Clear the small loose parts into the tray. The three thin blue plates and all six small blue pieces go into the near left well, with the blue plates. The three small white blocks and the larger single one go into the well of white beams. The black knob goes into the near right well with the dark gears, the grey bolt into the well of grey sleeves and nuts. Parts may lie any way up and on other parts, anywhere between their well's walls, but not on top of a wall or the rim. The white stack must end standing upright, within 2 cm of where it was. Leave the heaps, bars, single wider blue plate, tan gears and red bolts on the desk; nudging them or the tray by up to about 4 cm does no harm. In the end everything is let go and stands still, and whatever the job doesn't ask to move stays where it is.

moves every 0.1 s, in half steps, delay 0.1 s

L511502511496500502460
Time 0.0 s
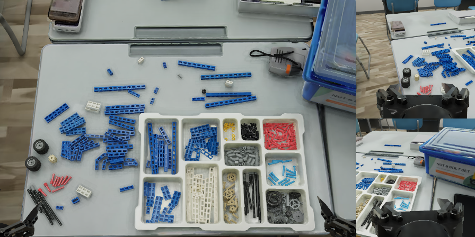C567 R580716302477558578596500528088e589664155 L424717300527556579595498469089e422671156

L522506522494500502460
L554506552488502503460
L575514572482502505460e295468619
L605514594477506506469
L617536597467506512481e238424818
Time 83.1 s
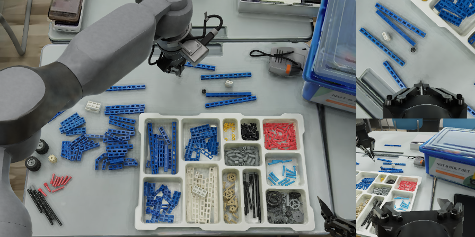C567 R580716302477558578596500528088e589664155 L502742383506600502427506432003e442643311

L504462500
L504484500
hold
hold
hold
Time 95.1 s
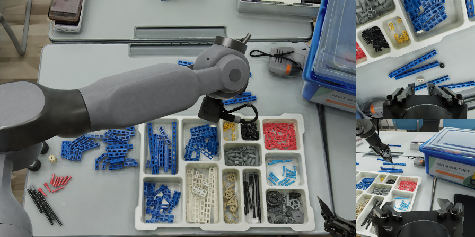C567 R580716302477558578596500528088e589664155 L531738374509592537406496534025e441649310

L503536516500496500500
L501530514
L501522510
L499512508
L498506504e506490502
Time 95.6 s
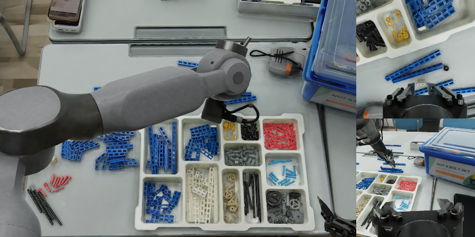C567 R580716302477558578596500528088e589664155 L532745377508592537406496532025e445652309

L498502502500500500476e504488504
L498500504500500500476
L500500502500498500485
L500498502500500500488
L500484500500500500488
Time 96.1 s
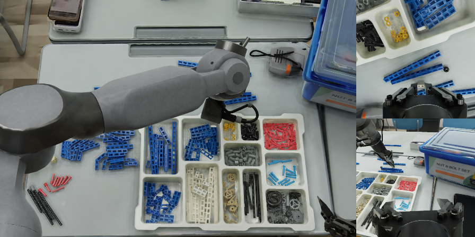C567 R580716302477558578596500528088e589664155 L532746377509593537405496532014e445651310

L500468502500500500488
L502450502
L502442502
L502462502
L502482502
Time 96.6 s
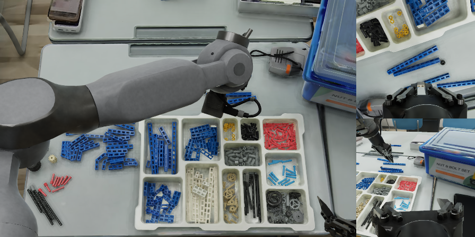C567 R580716302477558578596500528088e589664155 L532737377508593537405496532014e444647310

hold
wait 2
L497486488500504500490
L494476473500508500490
L491480437502518500490
L487490407502526500490
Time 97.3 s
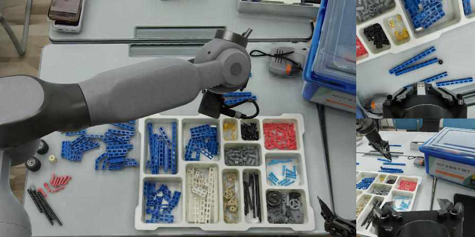C567 R580716302477558578596500528088e589664155 L530733372510592537408495538014e437645310

L481500374500534500490
L478500358498540500490
L475500348498542500490
L475500348500540500490
L475502346498542500490e439468480
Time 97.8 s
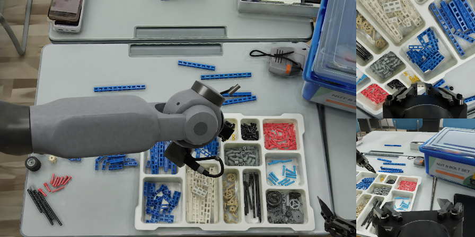C567 R580716302477558578596500528088e589664155 L524733339521592532424495565014e419642305

L477502344498542500490e449464480
L472500360500538500490
L476504362498536500490
L480512394498528502490
L486520421498520500490e496478500
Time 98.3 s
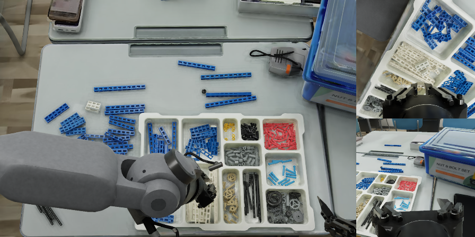C567 R580716302477558578596500528088e589664155 L518734307530592523449495586014e409638300

L491530459500510500490e509478509
L493534483
L498528496
L498520498
L500510500e510488507
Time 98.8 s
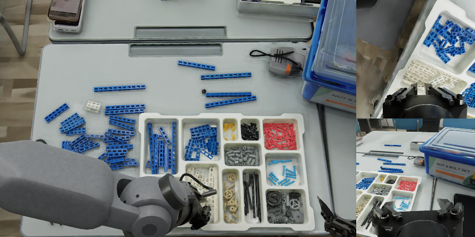C567 R580716302477558578596500528088e589664155 L517740302531592522453495588014e409636301

L500506500e510484507
hold
hold
hold
hold
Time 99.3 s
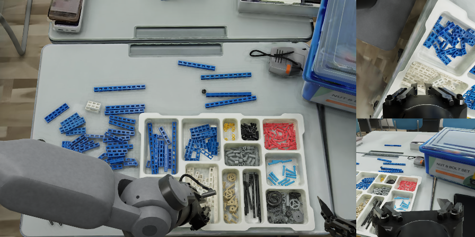C567 R580716302477558578596500528088e589664155 L517740302531592522453495588014e410635302

L500500500500500500514
L500498500500500500508
L500488500500500500506
L500478498e506468504
L501464512500504500500e504450504
L500458526500510502500
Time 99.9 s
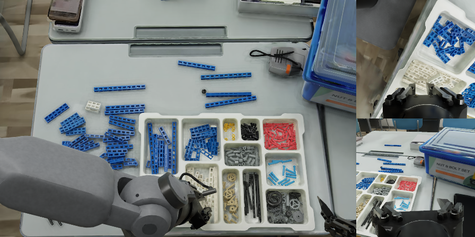C567 R580716302477558578596500528088e589664155 L517737302532593521454496588021e411630302

L495472568500520504500
L494486604500526504500
L487496647502530506500e535430511
L488498662501538508500e565424523
L481498679505540512500
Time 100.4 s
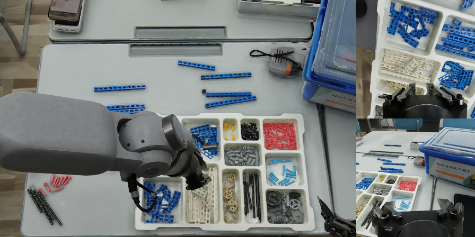C567 R580716302477558578596500528088e589664155 L518733321533594510477498597021e415618304

L481500679503538510500
L483500675503538510500
L481500675505538510500
L487506649505532508500
L487516627506524506500e577574520
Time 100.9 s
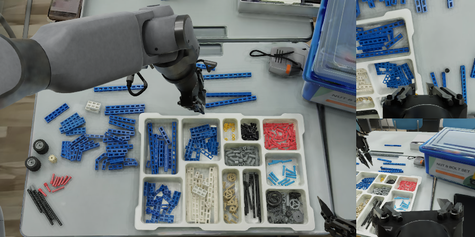C567 R580716302477558578596500528088e589664155 L515733363527596498519497598021e439615311

L490522579504514504500e545572511
L499522544502504500500
L503514516
L502506506
hold
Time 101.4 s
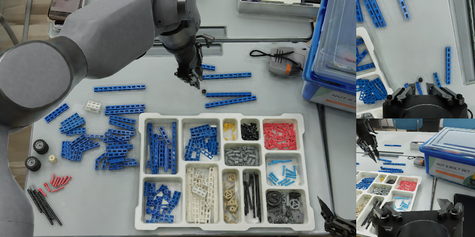C567 R580716302477558578596500528088e589664155 L514737374525597498526495596021e449625313

hold
hold
L506512498
L510524497
L514534495
L512536497
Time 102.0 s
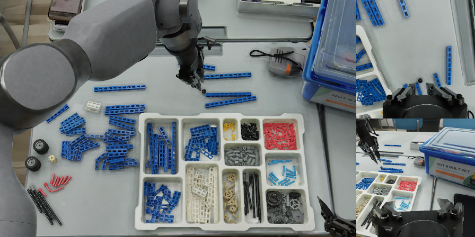C567 R580716302477558578596500528088e589664155 L516740374525597498526495596021e450628313

L508530499e500540498
L504524498e494538498
L508512497
L504504500
L500502502500500500480
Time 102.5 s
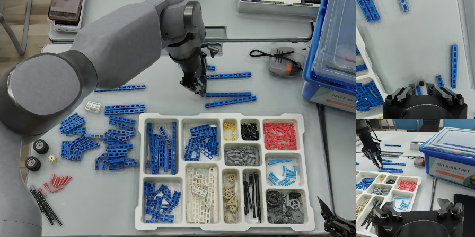C567 R580716302477558578596500528088e589664155 L517745373525597498527495596021e450634313

L502502500500500500480
L502502498500500500487e494514500
L502500500500500500492e494514500
L502484498498498498492
L500470498498498500492
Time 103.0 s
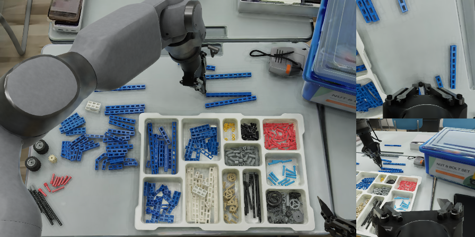C567 R580716302477558578596500528088e589664155 L517745373525597498527496596009e449634313

L502452502
L504442500
L502462500e482486499
L502484500e486500499
L504500496
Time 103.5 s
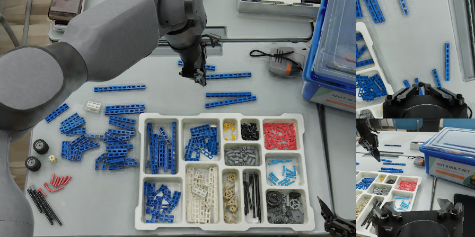C567 R580716302477558578596500528088e589664155 L517736374524597498526496596009e447630313

L502500496
hold
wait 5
L509490489500500498492
L516478477500500496492
L536480445499502490492
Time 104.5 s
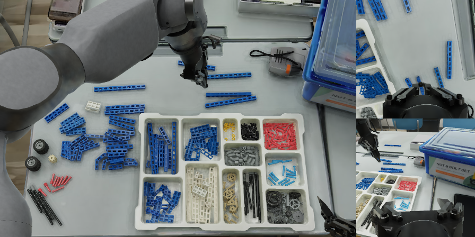C567 R580716302477558578596500528088e589664155 L518735372525597498526496597009e445630313

L552490420497502488492
L570498387493502485492
L582498372493502481492e451530490
L582500364493504479492e453542489
L582500362493504479492
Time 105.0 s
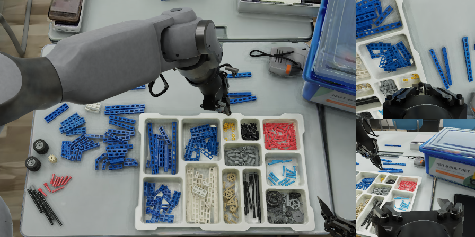C567 R580716302477558578596500528088e589664155 L534733347539592496524495597009e434632311

L584498364493504481492
L582498364493502481492
L580500366493502481492
L578500365491502481492
L566506387493502483492
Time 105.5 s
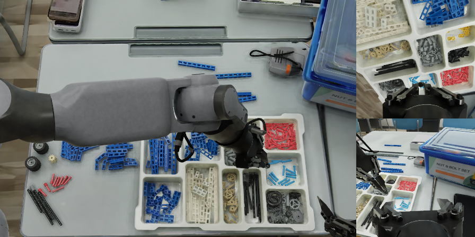C567 R580716302477558578596500528088e589664155 L554733317553585492524495597009e430642309

L555512404495504486492e516532497
L533522438497502492492e516518499
L515534465
L505530486
L502522494
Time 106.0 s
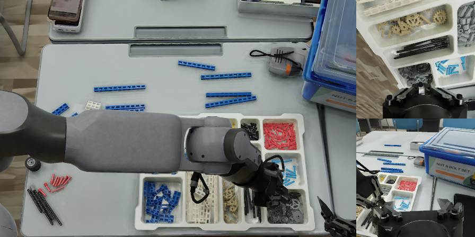C567 R580716302477558578596500528088e589664155 L561737303558581489524495597009e432649308

L500510500
L500506500
hold
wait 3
L500502498500500500515
L500500498500500500515
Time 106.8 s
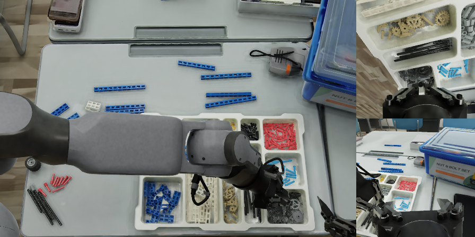C567 R580716302477558578596500528088e589664155 L562739303558581489524495597010e433650308

L500490500500500500513
L498480500500500500505
L482464501500500502500
L466458501502500504500
L432464503503500510500e458434501
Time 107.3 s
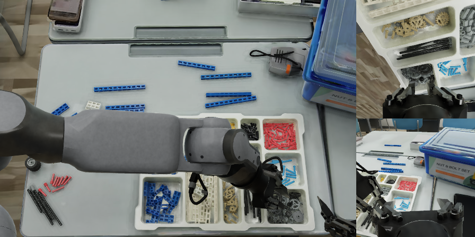C567 R580716302477558578596500528088e589664155 L558734303557582490524495597023e429645307

L404474499503502514500e448420496
L373480505507502521500
L359480502506500523500
L358478500506500523500
L358478498506500523500e437398463
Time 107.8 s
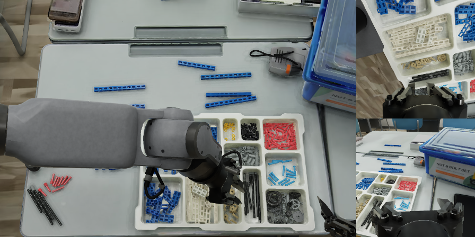C567 R580716302477558578596500528088e589664155 L528729304542591493525496597023e414627303

L360478500507500521500e445390458
L355478503506502523500
L354480501506500523500
L356478501506500523500
L358478498506500523500e457418433
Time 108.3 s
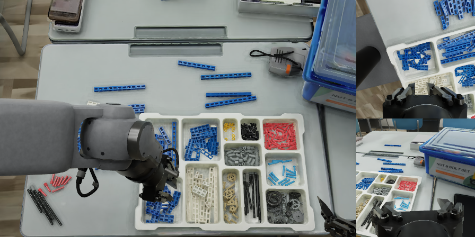C567 R580716302477558578596500528088e589664155 L492724304524597498527496596023e399607290

L358478502506500523500e465416431
L354478501506500523500
L356478501506498523500
L360478500504498522500
L360478500505498520500e476448422
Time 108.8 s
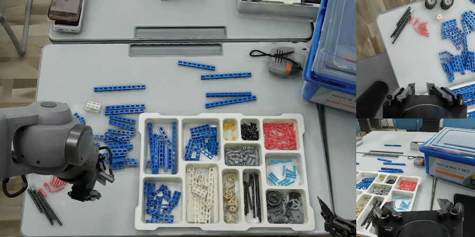C567 R580716302477558578596500528088e589664155 L456719305503600503528496596023e389592273

L376480501505498518500e485452431
L388482500505498518500
L426488499503498512500
L456492499502498506500
L482496499e509478491
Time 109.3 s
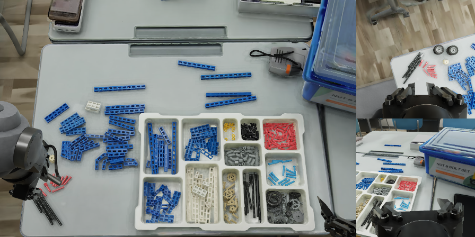C567 R580716302477558578596500528088e589664155 L434715305491599506527497596023e385585260

L494498498e512482499
hold
hold
hold
hold
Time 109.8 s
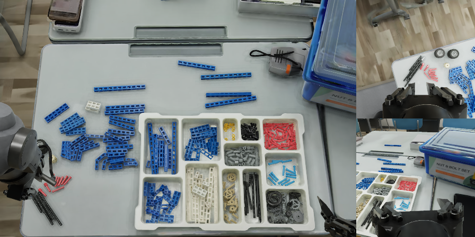C567 R580716302477558578596500528088e589664155 L432715305490599506527497596023e386582259

hold
hold
hold
hold
hold
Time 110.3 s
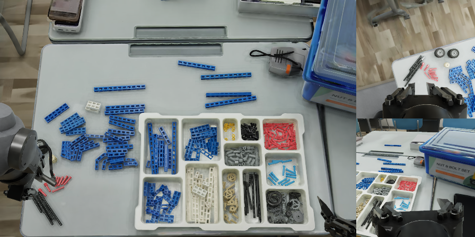C567 R580716302477558578596500528088e589664155 L432715305491599506527497596023e386582259

hold
hold
hold
hold
hold
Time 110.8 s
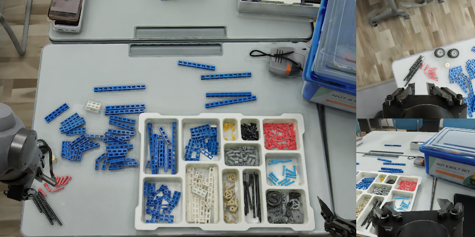C567 R580716302477558578596500528088e589664155 L432715305491599506527497596023e386582259

done
